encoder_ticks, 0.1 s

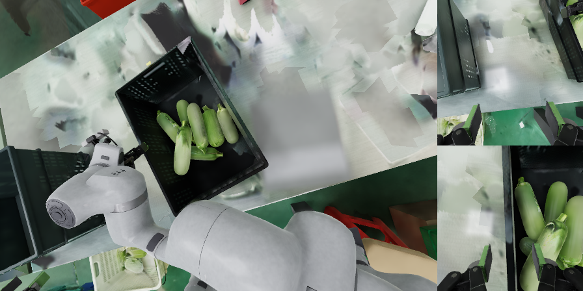R joints 26 43 37 -73 -50 121 59, 558 332 254, 44 7 -90, 26 -96 6, 59. L joints 11 -54 32 -137 11 111 35, 271 551 467, 47 2 -88, 1 -100 -2, 87. Camera 418 -84 857, 13 20 -97, -24 -94 -22
2341,2539,2468,1215,1477,3424,2715,59,2173,1431,2415,486,2176,3316,2451,87

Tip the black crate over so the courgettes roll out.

2339,2565,2440,1159,1444,3505,2757,59,2174,1431,2415,486,2176,3316,2451,87
